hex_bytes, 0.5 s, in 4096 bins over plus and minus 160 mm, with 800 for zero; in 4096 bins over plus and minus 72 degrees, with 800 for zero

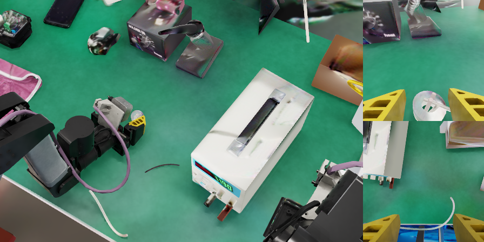R 182 635 171, 24 87 43, 87 0 -49, 52. L -112 908 513, 62 25 74, 76 0 -64, 41. Camera 947, 0 88 48, 100 0 0

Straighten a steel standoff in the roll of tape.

80080080080080080073067E8097C87FF68D7FE6E9
